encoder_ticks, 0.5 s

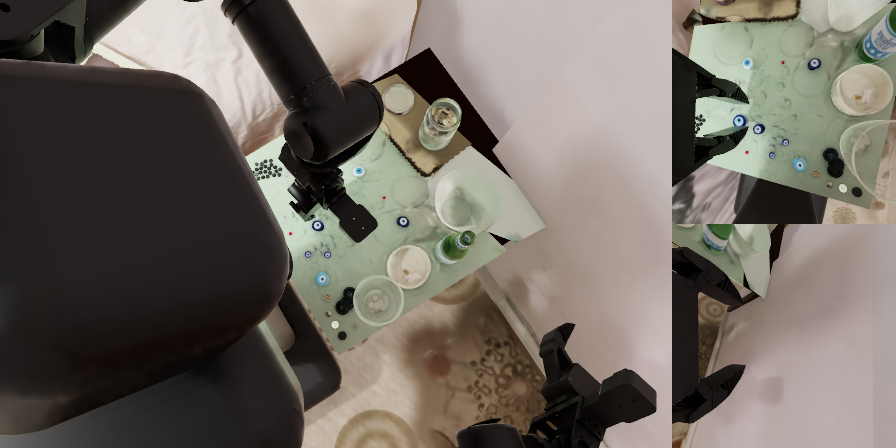R joints 9 -9 -17 -115 10 45 40, 469 -337 159, 78 22 -59, 27 -96 0, 94. L joints -63 33 -105 -111 80 70 28, 227 110 32, 0 0 -100, -98 -19 0, 40. Camera 137 -102 986, 10 17 -98, 85 -52 0
2154,1950,1856,737,2164,2556,2508,94,1336,2425,848,780,2953,2850,2363,40

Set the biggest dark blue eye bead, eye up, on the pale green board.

2154,1950,1856,737,2164,2556,2508,94,1326,2448,811,755,2958,2822,2379,41
